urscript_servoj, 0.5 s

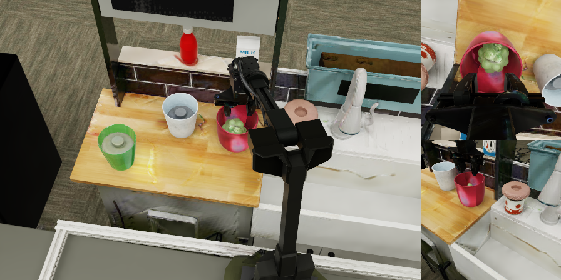R joints 20 11 13 0 55 7, 332 118 254, 18 6 -98, -22 98 2, 34. Camera -338 68 1091, 57 9 -82, 16 -99 0
servoj([0.3414, 0.1931, 0.2310, 0.0026, 0.9673, 0.1224])
rq_move(84)

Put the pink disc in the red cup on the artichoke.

servoj([0.2205, -0.1140, 0.7877, -0.0786, 0.1633, 0.5411])
rq_move(94)
